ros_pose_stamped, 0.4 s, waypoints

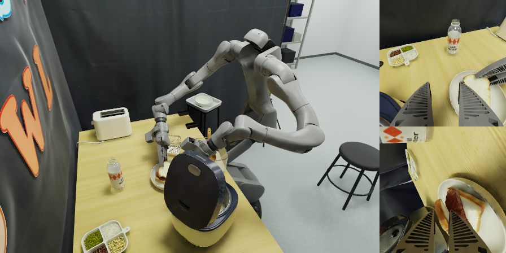R 544 116 86, 18 85 -50, -45 -38 -81, 33. L 534 260 157, 68 -24 -70, -34 -94 0, 67. Camera 722 1017 953, -28 -78 -56, -94 34 0
right_pose: {position: {x: 0.5437, y: 0.1160, z: 0.0856}, orientation: {x: -0.830, y: 0.247, z: 0.037, w: 0.498}}
right_gripper: {position: 0.0330}
left_pose: {position: {x: 0.5343, y: 0.2604, z: 0.1573}, orientation: {x: 0.907, y: -0.158, z: 0.384, w: 0.067}}
left_gripper: {position: 0.0672}

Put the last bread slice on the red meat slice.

right_pose: {position: {x: 0.5410, y: 0.1069, z: 0.0940}, orientation: {x: -0.829, y: 0.247, z: 0.038, w: 0.501}}
right_gripper: {position: 0.0355}
left_pose: {position: {x: 0.5345, y: 0.2601, z: 0.1574}, orientation: {x: 0.907, y: -0.157, z: 0.384, w: 0.067}}
